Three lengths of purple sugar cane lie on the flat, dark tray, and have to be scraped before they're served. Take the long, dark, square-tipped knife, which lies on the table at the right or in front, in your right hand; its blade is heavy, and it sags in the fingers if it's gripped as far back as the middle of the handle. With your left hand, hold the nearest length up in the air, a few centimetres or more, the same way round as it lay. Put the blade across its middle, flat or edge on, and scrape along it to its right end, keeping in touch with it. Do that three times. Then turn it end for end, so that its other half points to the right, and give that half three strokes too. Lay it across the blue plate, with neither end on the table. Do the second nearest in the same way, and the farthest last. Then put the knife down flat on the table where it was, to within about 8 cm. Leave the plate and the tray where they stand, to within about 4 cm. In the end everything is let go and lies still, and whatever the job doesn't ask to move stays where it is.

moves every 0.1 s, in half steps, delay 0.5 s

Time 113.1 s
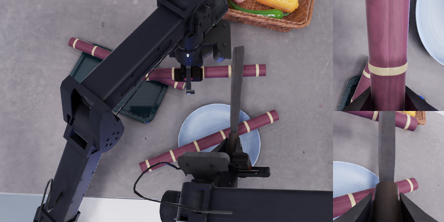C568 R527681303535543583590460483026 L502689345500600499499499400028

R440482507509486533490
R422500506505468522490
R402516510505458519490
R384522516507456529490
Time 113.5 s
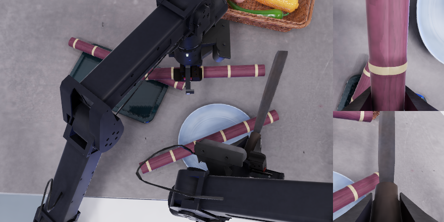C568 R535678302552543574584461463026 L501689345500600499499499400028

R378522514509456533490
R375520514511456534490
R392538515511472534490
R412556516512488536490
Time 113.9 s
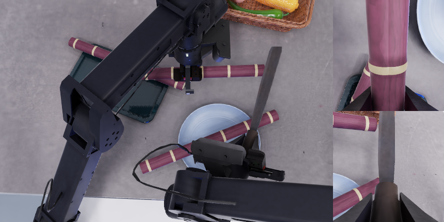C568 R529674302541546579589461477026 L501689345499600499499499400028

R433546510508498535490
R449528505502500538490 L504498498
R462512502500500538490 L507498498
R480510502500508538490 L507498498
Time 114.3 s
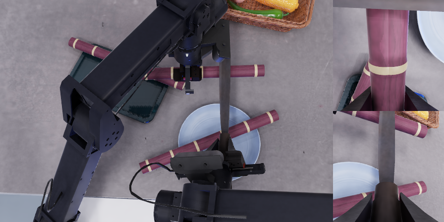C568 R517679303520547586592461500026 L501689345499600499499499400028

R497510503501518540490 L503498500
R512510504502528538490 L497498500
R519508505505534538490 L496498499
R519510505508538538490 L494498501
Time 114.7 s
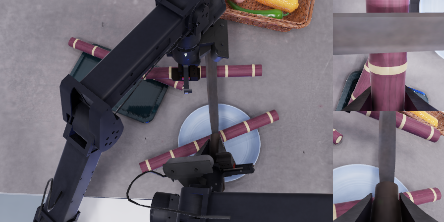C568 R516683304519544588591459501026 L501689346499600499499499400028

R519514505508540538490 L496498502
R519516505508540538490
R520518504509540536490
R499492504511526534490
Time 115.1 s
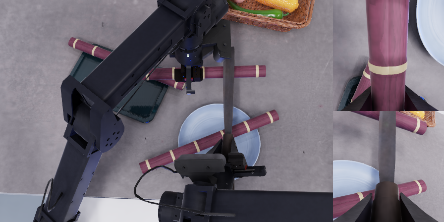C568 R524682303530544584591459489026 L502689345500600499499499400028

R478466505509512533490
R438478509509486533490
R417500507507468523490
R397516509505458522490
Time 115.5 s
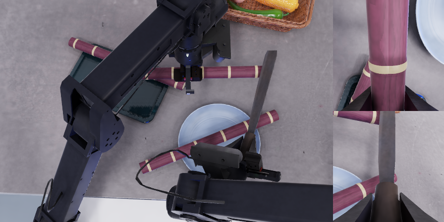C568 R534680303549543576586461467026 L501689345500600499499499400028

R385520514507456529490
R379522515507456532490
R376520515509456533490
R395538515511472534490
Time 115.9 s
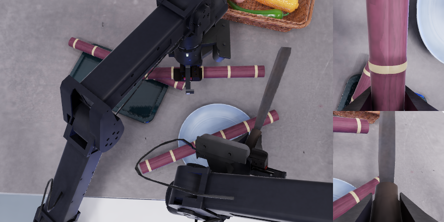C568 R532674302545545577588462470026 L501689345499600499499499400028

R413554514512488536490
R430550510509498536490 L504502498
R446532503501500540490 L507500498
R459516503500500541490 L510498498
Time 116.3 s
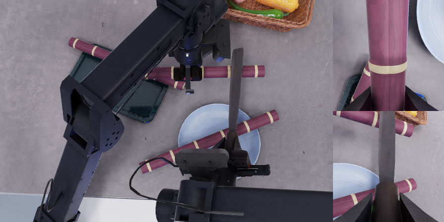C568 R519678302524549584592460497026 L501689345499600499499499400028

R480512502500508538490 L508498499
R496512502501516537490
R513512503502528538490
R519512505504536539490 L494500501
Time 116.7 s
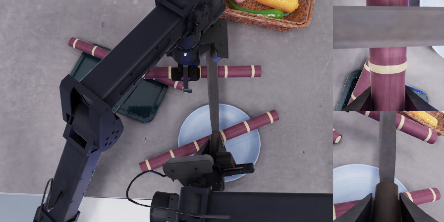C568 R515684304519544588591459500026 L500689346498600499499499400028

R519512505505540538490 L493500499
R517514504508540538490 L494500501
R519516502509540536490 L494500501
R517520504509536536490
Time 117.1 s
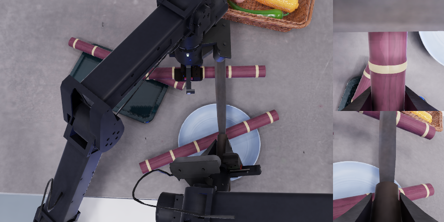C568 R521683303526544586591459494026 L502689345501600499499499400028

R499520507511524534490
R478492508509512533490
R467462506509504533490
R468476507510502532490
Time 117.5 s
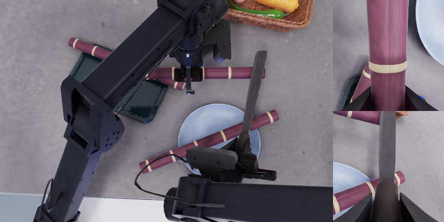C568 R532682303545543578587460472026 L502689345500600499499499400028

R474502507507502523490
R479516506505502517490
R479514506506500518490
R481514505506500518490
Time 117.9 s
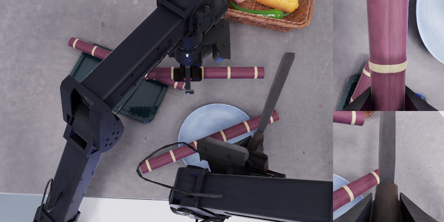C568 R535676303551544574586465462026 L501689345499600499499499400028

R481514505506500518490
R479514506506500518490
R478514505506500518490
R478514505506500518490
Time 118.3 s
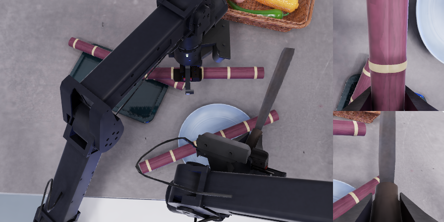C568 R534674303550545574587468462026 L501689345499600499499499400028

R481512505506500515490
R485508503504500511490
R489506504502500507490
R493504502
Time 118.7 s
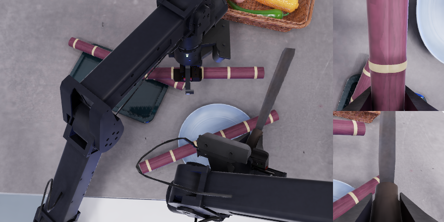C568 R534675303549545574587468461026 L501689345499600499499499400028

R496500502
hold
hold
hold
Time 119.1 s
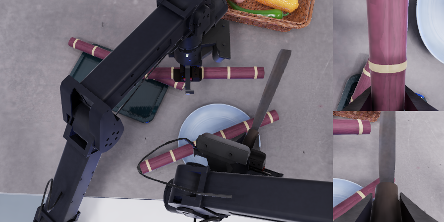C568 R532676303547547575588474461026 L501689345499600499499499400028

hold
R512500504 L501504496500496500490
R522500508500498500490 L504506493500492500490
R542498511500496500490 L507512485500488500490
R555496514500494500490 L509516479501482498490
R563496518500492500490 L512516476501480498490
R562498519500492500490 L513516477503480497490
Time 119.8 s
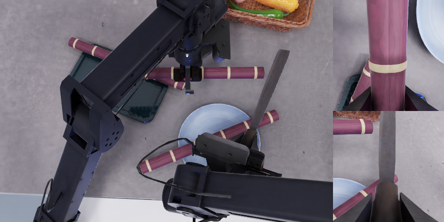C568 R532676304547547575588475461026 L501689345499600499499499400028

R559498520502490501490 L514514470503480497490
R558496521503490500490 L516514461501482498490
R556494523503490500490 L522510448501484498490
R555492524503490500490 L525510438501486498490
